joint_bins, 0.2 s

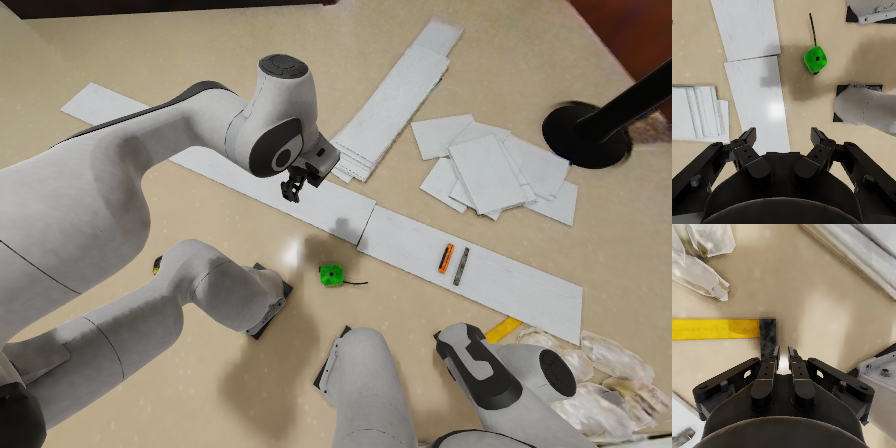R joints -43 -10 -12 -171 -26 152 42, 157 -436 65, -20 -2 -98, -87 47 17, 14. L joints -1 -40 -1 -155 0 111 44, 316 192 288, -6 1 -100, -100 1 6, 85. Camera 113 -41 830, 28 18 -94, 54 -84 0

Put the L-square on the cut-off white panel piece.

128 136 125 127 133 148 121 163 128 128 128 128 128 128 128 255
